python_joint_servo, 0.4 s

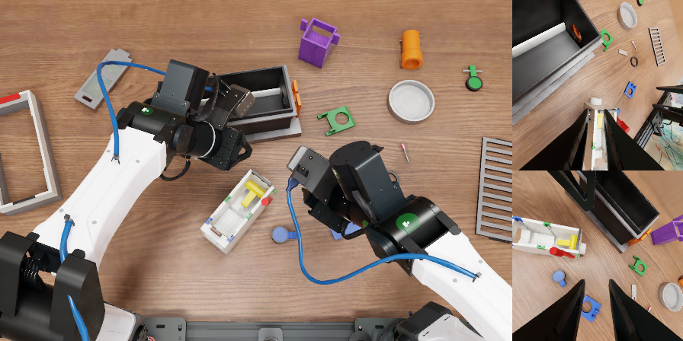R joints 34 65 44 -32 -3 -25, 252 -69 145, 47 37 -80, 81 -54 22, 33. L joints -19 92 66 -42 30 5, 314 53 138, 14 -58 -80, -52 -73 44, 21. Camera 28 35 895, 31 -1 -95, 0 -100 1
right.servo_j([0.598, 1.143, 0.771, -0.561, -0.050, -0.439])
right.gripper.move(0.033)
left.servo_j([-0.339, 1.614, 1.161, -0.738, 0.521, 0.082])
left.gripper.move(0.021)

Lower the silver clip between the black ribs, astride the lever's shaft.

right.servo_j([0.301, 1.291, 0.975, -0.771, -0.206, -0.676])
right.gripper.move(0.034)
left.servo_j([-0.339, 1.850, 1.474, -0.960, 0.731, 0.097])
